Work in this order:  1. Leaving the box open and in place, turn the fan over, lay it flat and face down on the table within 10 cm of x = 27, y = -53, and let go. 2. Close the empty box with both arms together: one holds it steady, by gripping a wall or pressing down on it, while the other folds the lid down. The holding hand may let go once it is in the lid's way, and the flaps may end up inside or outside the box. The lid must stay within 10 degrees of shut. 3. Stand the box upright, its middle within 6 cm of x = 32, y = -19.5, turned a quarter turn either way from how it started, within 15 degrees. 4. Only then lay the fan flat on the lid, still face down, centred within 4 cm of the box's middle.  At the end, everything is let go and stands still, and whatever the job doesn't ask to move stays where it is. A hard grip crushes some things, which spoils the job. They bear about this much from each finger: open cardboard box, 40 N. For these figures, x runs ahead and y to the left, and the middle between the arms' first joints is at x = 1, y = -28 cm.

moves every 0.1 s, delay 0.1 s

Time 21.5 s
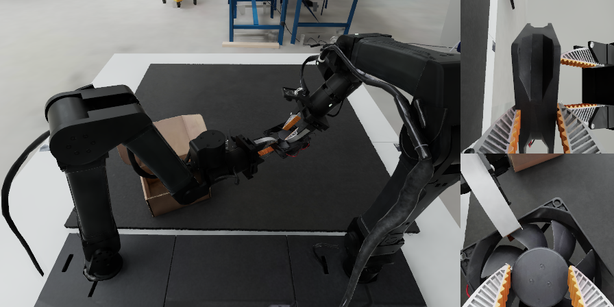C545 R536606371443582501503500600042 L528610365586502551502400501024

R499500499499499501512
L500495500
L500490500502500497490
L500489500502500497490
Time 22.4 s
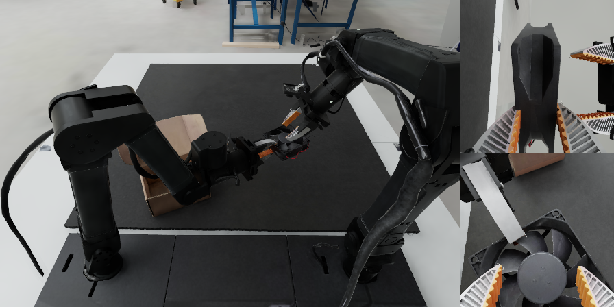C545 R536601372442582502502499600053 L528613366586504551504400502024

R500490497499496487506 L499507499533500518490
R501499497499494479500 L498503499548500527490
R504507498498494473500 L498501499557501533490
R508512499498495469500 L498502499563501538490
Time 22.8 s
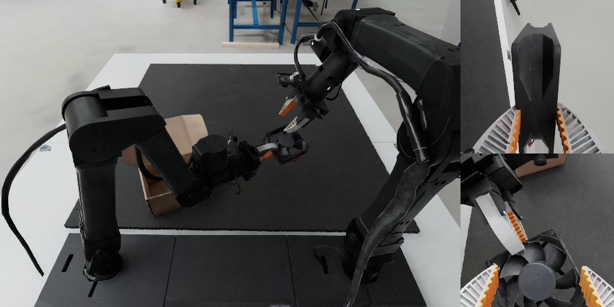C545 R532596371452588501493495600059 L528615366586503551523408467024

R511512500499495467500 L498504499566500540490
R513511501501496466500 L498504498567500541490
R514510501501496465500 L498504498568500542490
R515509502501497470500 L498502498568500542490
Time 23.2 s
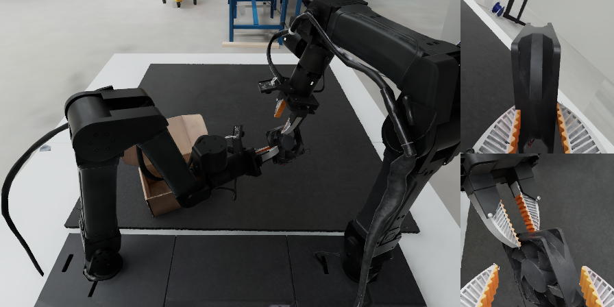C545 R531597370478598499482497598059 L528615367586503551548458423024

R515508503501499474500 L498502498568500542490
R516507503501501482500 L498503497568500543490
R514505503501502487500 L498503498568500543490
R512505503500502491500 L498503497568500543490
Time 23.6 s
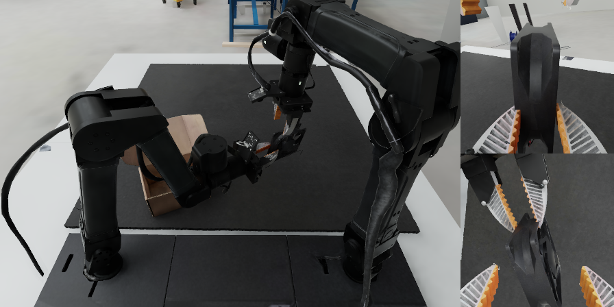C545 R532598370494600499479499598059 L528615367586502551548532418024

R509504503500502493500 L498503497568500543490
R507504503500502494500 L498503497568501542490
R506504504500502495500 L498503497567501542490
R504510503500501496500 L498503497558501536490
